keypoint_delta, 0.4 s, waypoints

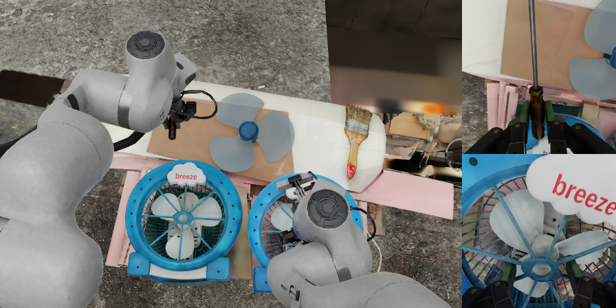R 175 1105 277, 4 99 13, 94 -8 34, 63. L -145 1048 538, 2 100 5, 100 -2 2, 19. Camera 1261, 0 92 40, 100 0 0

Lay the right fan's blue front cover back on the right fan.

R500500500537497514463503487 L520583523475502499512500496
